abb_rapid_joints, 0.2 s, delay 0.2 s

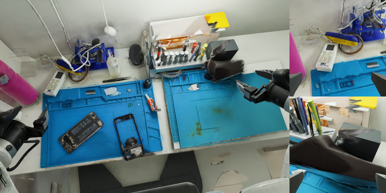R joints -108 -70 139 -114 -6 39 72, 355 -409 186, 77 29 -57, 34 -94 -2, 80. L joints 114 -83 -124 -134 10 49 -55, 358 304 186, 80 -21 -57, -26 -97 -1, 80. Camera 99 -12 834, 36 -6 -93, -16 -99 0
T_ROB_R: MoveAbsJ [-107.6,-70.5,139.2,-114.0,-5.8,38.8,72.0], vmax, fine, tool0;
T_ROB_R: g_MoveTo 79.6;
T_ROB_L: MoveAbsJ [113.8,-82.5,-124.3,-133.6,10.4,48.8,-54.6], vmax, fine, tool0;
T_ROB_L: g_MoveTo 79.6;

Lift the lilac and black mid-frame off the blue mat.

T_ROB_L: MoveAbsJ [113.7,-78.3,-118.1,-133.7,12.5,48.2,-55.9], vmax, fine, tool0;
